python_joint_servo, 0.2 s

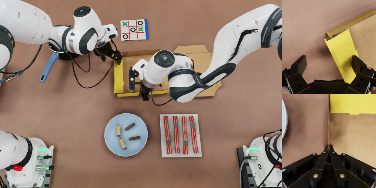R joints 15 42 43 -119 -51 157 0, 285 28 30, 2 24 -97, 100 5 3, 4. L joints -21 29 -14 -123 -11 154 -2, 464 178 31, -7 -20 -98, -35 -91 21, 86. Camera -108 16 1032, 36 1 -93, 0 -100 -1
right.servo_j([0.254, 0.731, 0.756, -2.085, -0.887, 2.732, 0.005])
right.gripper.move(0.004)
left.servo_j([-0.365, 0.503, -0.248, -2.154, -0.197, 2.684, -0.035])
left.gripper.move(0.086)

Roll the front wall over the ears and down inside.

right.servo_j([0.255, 0.732, 0.753, -2.081, -0.889, 2.732, 0.006])
right.gripper.move(0.000)
left.servo_j([-0.471, 0.440, -0.181, -2.277, -0.285, 2.820, -0.387])
left.gripper.move(0.084)
